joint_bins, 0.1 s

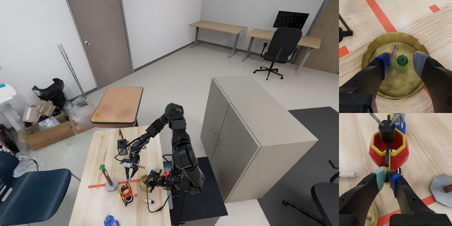R joints 31 20 -55 74 29 28 -7, 317 63 146, 29 81 -51, 94 -35 -1, 6. L joints 18 -12 30 76 -1 3 -11, 213 26 42, 75 -43 -50, -50 -87 0, 29. Camera 123 560 1116, -10 -74 -66, -99 13 0

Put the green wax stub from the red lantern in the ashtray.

128 128 128 128 128 128 128 0 137 120 128 151 127 126 139 80
